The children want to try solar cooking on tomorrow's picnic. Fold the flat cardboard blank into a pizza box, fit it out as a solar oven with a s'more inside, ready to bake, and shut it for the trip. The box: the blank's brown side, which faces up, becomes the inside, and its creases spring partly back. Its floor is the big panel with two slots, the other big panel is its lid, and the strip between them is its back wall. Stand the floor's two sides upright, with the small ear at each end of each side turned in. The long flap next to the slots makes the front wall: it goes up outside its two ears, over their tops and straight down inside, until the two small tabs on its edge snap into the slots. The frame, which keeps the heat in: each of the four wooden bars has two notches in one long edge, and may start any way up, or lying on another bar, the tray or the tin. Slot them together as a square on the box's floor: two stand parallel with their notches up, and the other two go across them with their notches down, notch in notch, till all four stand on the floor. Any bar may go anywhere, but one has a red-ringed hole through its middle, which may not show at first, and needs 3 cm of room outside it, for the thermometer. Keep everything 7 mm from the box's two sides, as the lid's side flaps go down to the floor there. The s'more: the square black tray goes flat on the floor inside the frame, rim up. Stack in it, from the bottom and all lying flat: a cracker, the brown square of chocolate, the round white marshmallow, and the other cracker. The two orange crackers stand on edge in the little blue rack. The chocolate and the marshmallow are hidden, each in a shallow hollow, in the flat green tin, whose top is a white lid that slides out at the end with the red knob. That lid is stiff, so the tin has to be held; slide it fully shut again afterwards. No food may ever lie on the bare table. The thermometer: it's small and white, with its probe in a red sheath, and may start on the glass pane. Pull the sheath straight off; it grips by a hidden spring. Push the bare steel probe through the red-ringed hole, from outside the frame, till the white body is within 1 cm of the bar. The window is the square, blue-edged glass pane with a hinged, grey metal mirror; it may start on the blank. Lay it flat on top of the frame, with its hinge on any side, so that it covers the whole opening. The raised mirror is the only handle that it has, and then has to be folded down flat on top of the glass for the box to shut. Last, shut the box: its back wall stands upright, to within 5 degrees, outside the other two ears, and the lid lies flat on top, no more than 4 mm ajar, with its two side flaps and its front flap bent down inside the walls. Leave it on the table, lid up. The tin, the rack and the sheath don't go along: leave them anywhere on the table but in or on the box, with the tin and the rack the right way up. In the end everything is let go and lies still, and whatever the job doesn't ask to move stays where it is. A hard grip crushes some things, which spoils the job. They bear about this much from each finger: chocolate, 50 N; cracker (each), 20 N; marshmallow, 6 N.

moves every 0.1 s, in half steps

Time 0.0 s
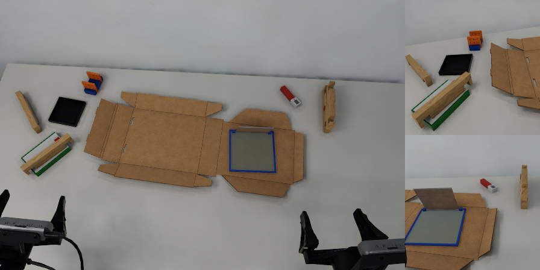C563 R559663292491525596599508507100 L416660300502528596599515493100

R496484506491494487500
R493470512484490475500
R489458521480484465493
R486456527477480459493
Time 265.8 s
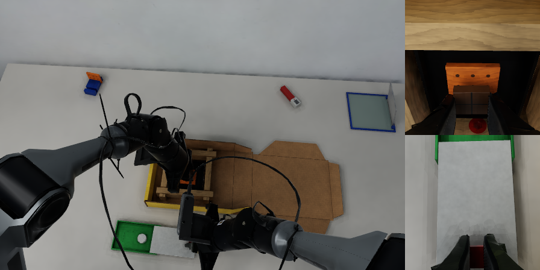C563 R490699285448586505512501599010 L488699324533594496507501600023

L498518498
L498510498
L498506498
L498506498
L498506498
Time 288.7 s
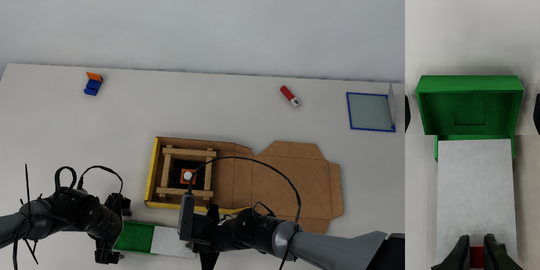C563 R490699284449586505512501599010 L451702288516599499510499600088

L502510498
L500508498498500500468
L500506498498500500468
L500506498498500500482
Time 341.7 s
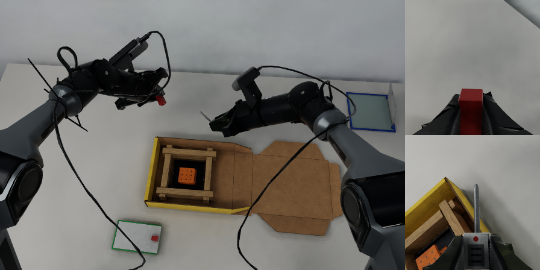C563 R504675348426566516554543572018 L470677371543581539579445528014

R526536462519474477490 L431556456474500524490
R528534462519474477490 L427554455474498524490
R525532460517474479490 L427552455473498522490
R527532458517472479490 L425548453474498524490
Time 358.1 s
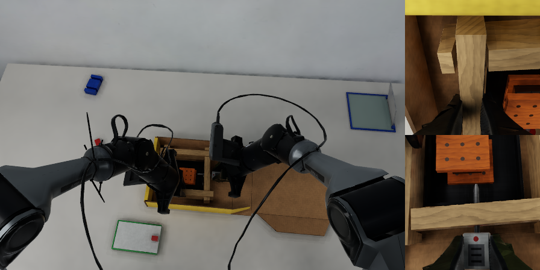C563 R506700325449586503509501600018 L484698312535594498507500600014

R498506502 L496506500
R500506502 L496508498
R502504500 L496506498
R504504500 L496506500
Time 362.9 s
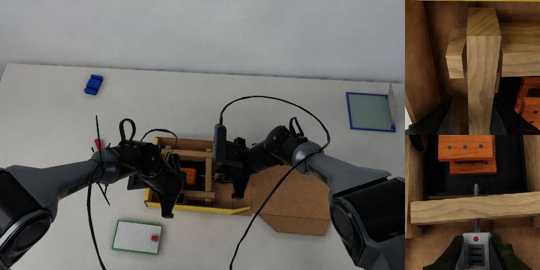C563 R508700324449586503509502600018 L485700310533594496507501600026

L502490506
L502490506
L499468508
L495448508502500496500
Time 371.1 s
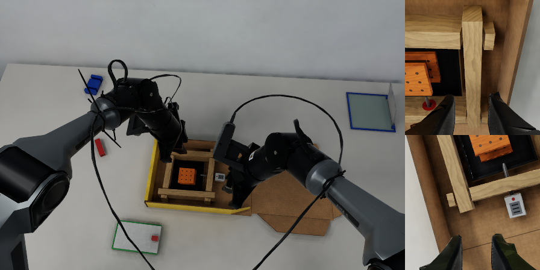C563 R511683313463593505535509593021 L485689338533594497508501600025

R527496452495548482495 L492484505
R527498458499550486493 L492486505
R528500466503550490495 L494488504
R526502472508550493495 L496494504
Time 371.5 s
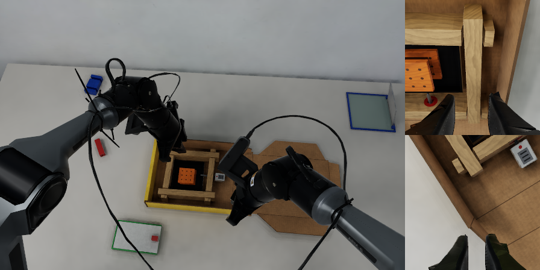C563 R517682303476597510562507578011 L484687338534594497508500600025

R524504472510550495500
R523508476514550499500
R523514478516550503500
R517536483516546507491
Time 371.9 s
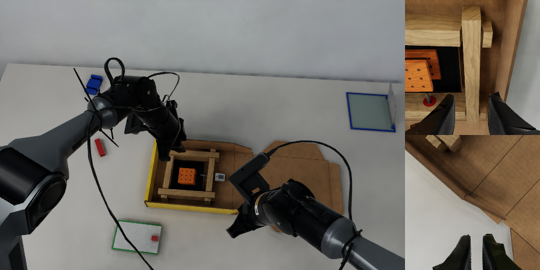C563 R522685297484596521582501558004 L484687338534594497507500600025

R509554487515542511491
R498562506511526511500
R489564523509514509500
R485544547506502506500
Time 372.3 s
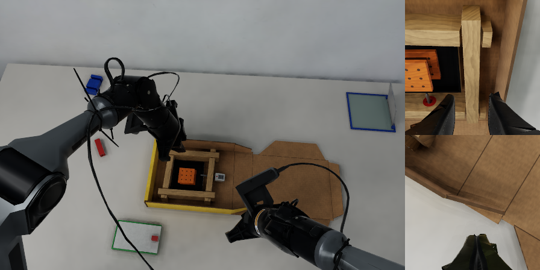C563 R523695298485595528590500545000 L484687338534594497507500600025

R484522561504500504500
R489492575
R488472585
R498462584
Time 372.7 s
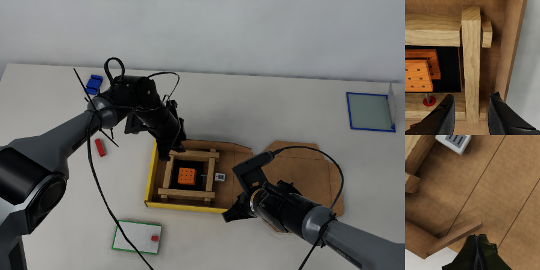C563 R521694309484594530590501544000 L484687338534594497507500600025

R507458580
R513460573
R515476575
R515490581
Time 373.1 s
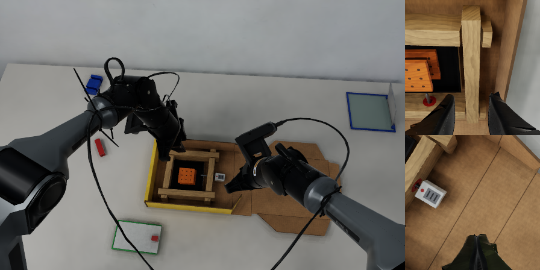C563 R523688320484594530590501544000 L484687338534594497507500600025

R516498587
R510502563
R510502563
R513502571
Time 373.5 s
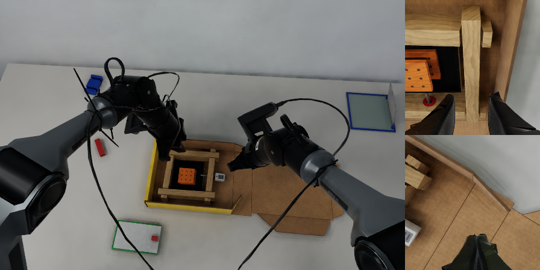C563 R525688332484594529589501545000 L484687338534594497507500600025

R516500585502500500500
R512500565
R507526550
R505552542
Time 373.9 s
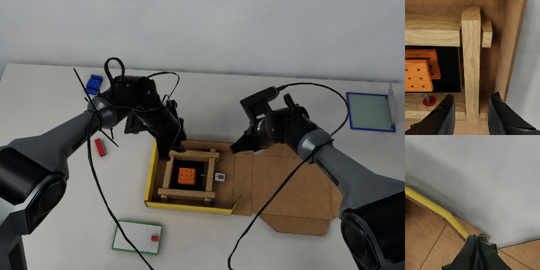C563 R527690343484594529589501545000 L484687338534594497507500600025

R497554514
R489542489
R480522463
R476510447
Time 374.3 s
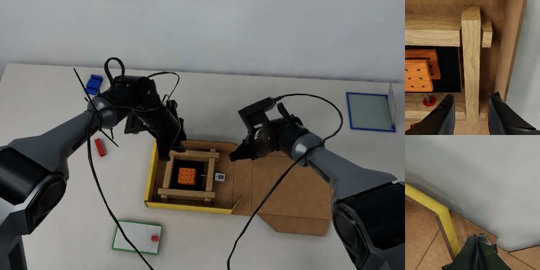C563 R526698340485595527590502544000 L484687338534594497507500600025

R492480444
R515454449506500502500
R525446458506500502500
R538452496506502500514
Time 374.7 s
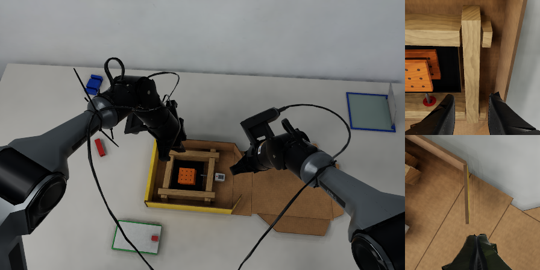C563 R526693332484594529590502544000 L484687338534594497507500600025

R550460529504506496508
R557464550506508494500
R558464562508510493505
R561472568507508491507
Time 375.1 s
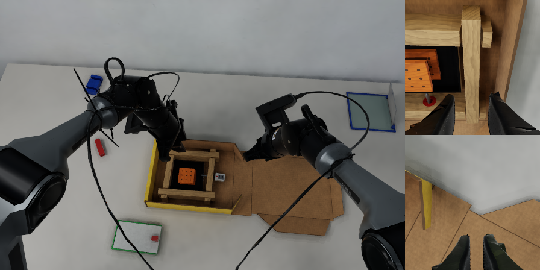C563 R534686337487594532592499540010 L484687338534594497507500600025

R561482570505510492500
R545492551501506492500
R549492547501506492508
R557490550501508492508
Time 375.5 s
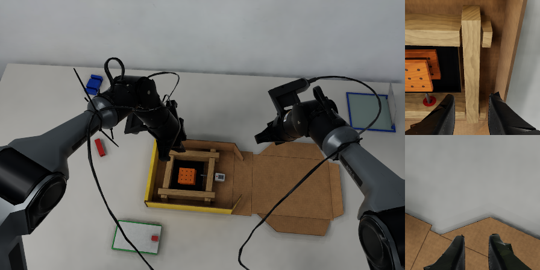C563 R542684346492594534594495535017 L484687338534594497507500600025

R568486558503510492500
R555490544503508492500
R557490542503508492507
R563490544501510490507
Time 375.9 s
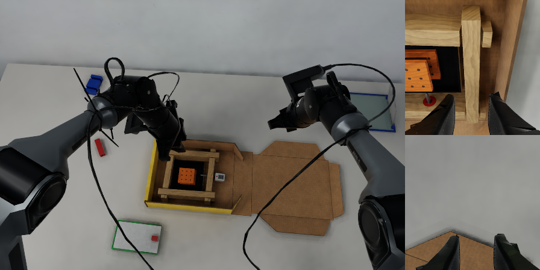C563 R552681355498593536595491529025 L484687338534594497507500600025

R575486549503512490500
R561490538501510492500
R562490534501510492507
R570490535501510492507
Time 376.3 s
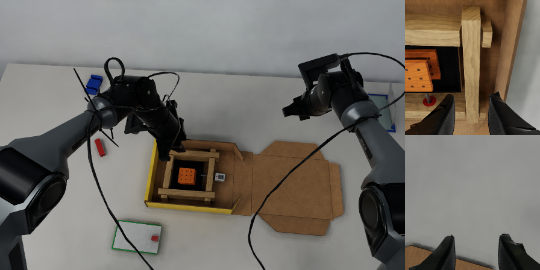C563 R561680360503593536596487524030 L484687338534594497507500600025

R581488539503512490500
R564492530501510492500
R566492526501510492507
R574490527501512492507
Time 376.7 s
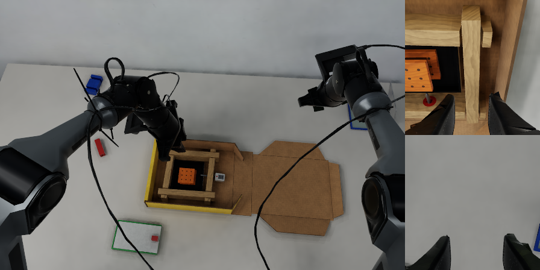C563 R573678366510592537597483517038 L484687338534594497507500600025

R586488528501514490500
R570490521501510492500
R571490517501510492507
R577490517501512490507
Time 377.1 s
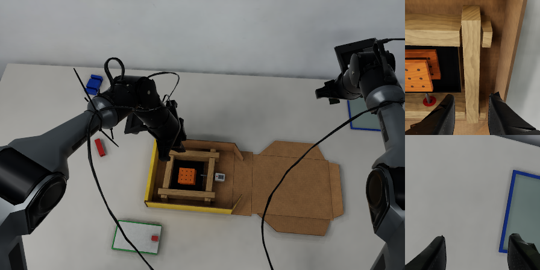C563 R584676369516592536597479510045 L484687338534594497507500600025

R589488518501514490500
R571492513501510492500
R573492509499512492507
R579490509499512490507
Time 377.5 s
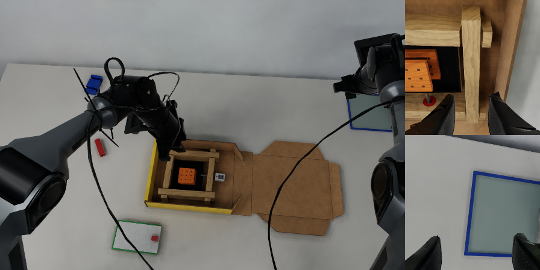C563 R596674371522591535597475503051 L484687338534594497507500600025

R587488508499514490500
R573490505499512490500
R564492502499510492507
R554494500499508492507
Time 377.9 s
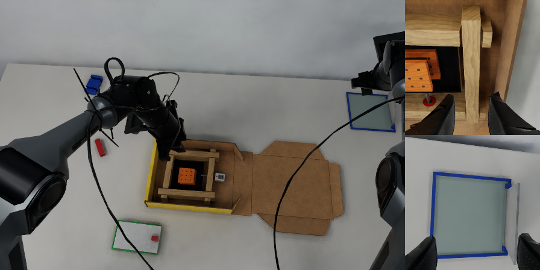C563 R606673372529590533596471497057 L484687338534594497507500600025

R550496499502508494500
R546496499502508494500
R540496499500506496500
R534496502500504496500
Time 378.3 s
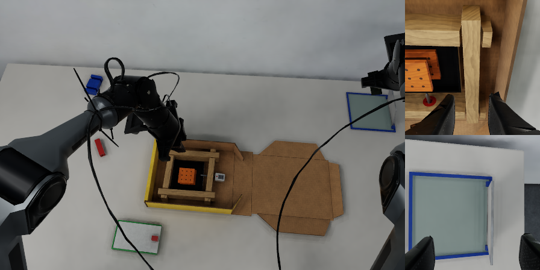C563 R612672372532589532595469494059 L484687338534594497507500600025

R530496500500504496500
R528496500
R528496500502504496500
R528498500
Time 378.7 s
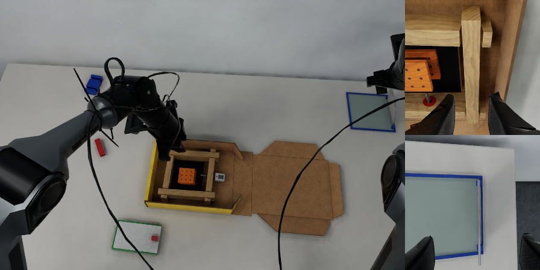C563 R615672372533589531594468492059 L484687338534594497507500600025

R524498500
R518498503
R514498503
R510498503
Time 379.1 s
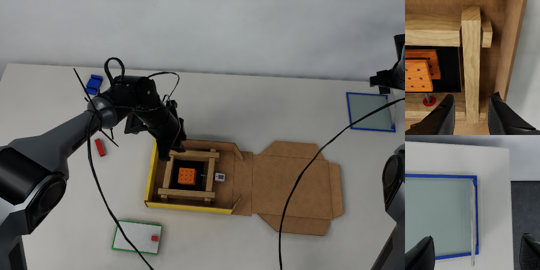C563 R617672371533589531594468491059 L484687338534594497507500600025

R510500501
R510500501
R508498501
R506498504
R502498504
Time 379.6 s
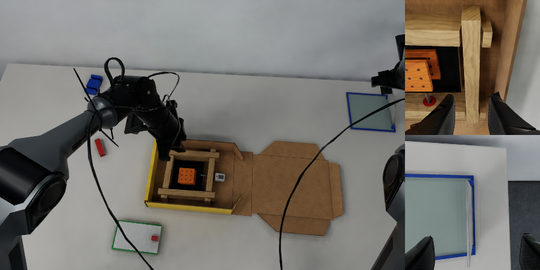C563 R618672371534589531594467491059 L484687338534594497507500600025

hold
hold
hold
R508522505500500498485
R515546511500500498485
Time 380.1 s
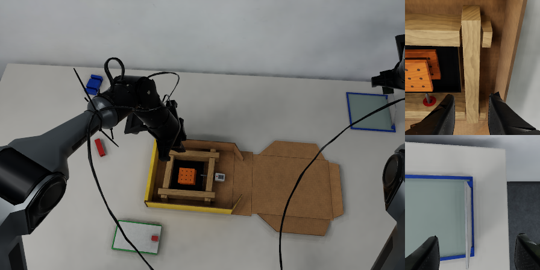C563 R618672372534588531594467491052 L484687338534594497507500600025

R519562513500500500479
R519564509498502500486
R516556507500502500493
R510534503
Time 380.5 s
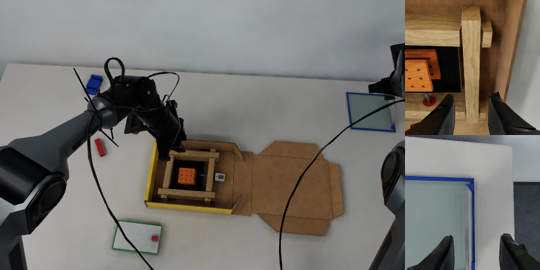C563 R621682374535588531594465492032 L484687338534594497507500600025

R506526504
R504524504
R504526502
R502524500
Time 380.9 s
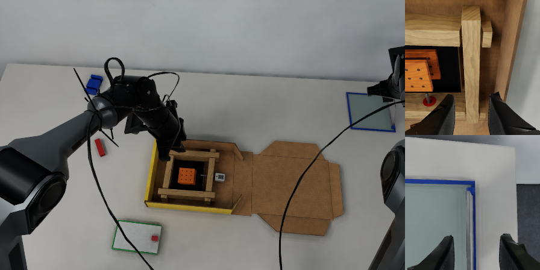C563 R622685374535588532593465492032 L484687338534594497507500600025

R502522500
R502520500
R502522500
R502524500
